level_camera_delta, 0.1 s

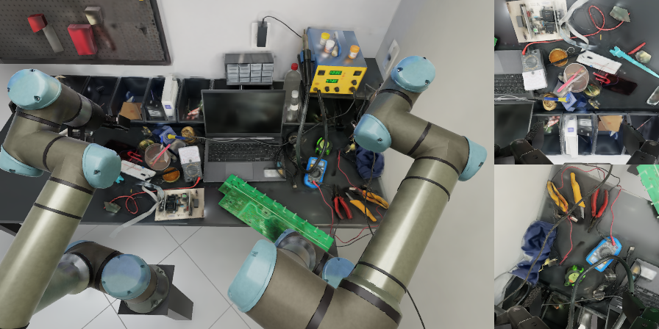R 363 648 553, 9 94 32, -91 20 -35, 88. L -390 628 540, 0 88 47, -100 -1 1, 87. Camera 1046, 1 84 55, 100 -1 0

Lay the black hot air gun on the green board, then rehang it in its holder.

R512506524484468479500
